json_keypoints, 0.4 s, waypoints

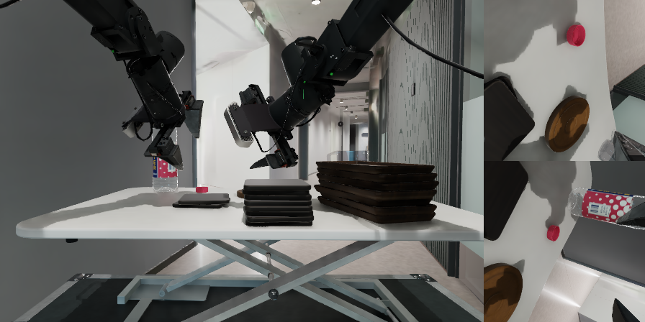R 574 -14 116, 62 61 -49, 31 37 87, 88. L 585 105 109, 66 -23 -72, 67 -25 70, 88. Camera -34 -10 107, 100 1 -4, 1 -100 0
{"right": {"points": [499.3, -87.3, 174.5, 557.2, -33.8, 69.2, 590.8, 6.5, 163.4]}, "left": {"points": [505.5, 132.7, 194.8, 620.9, 92.1, 146.5, 548.5, 118.5, 71.3]}}

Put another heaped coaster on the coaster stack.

{"right": {"points": [531.3, -64.3, 127.4, 584.2, -7.1, 21.4, 615.2, 36.3, 115.2]}, "left": {"points": [534.2, 153.0, 147.8, 651.6, 113.2, 103.9, 581.4, 138.1, 26.0]}}
